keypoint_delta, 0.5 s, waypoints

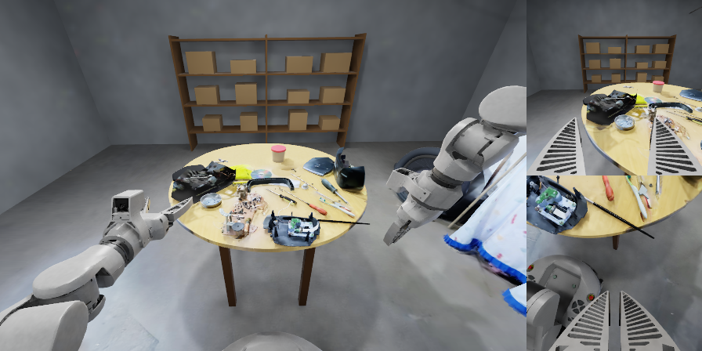R 370 481 441, -9 98 19, 91 0 42, 16. L -286 387 509, 1 24 97, 100 0 -1, 118. Base. Camera 590, -1 51 86, 100 1 0

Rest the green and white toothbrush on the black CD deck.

R500500500495500498504500502 L500500500495500500504500500 B522511500
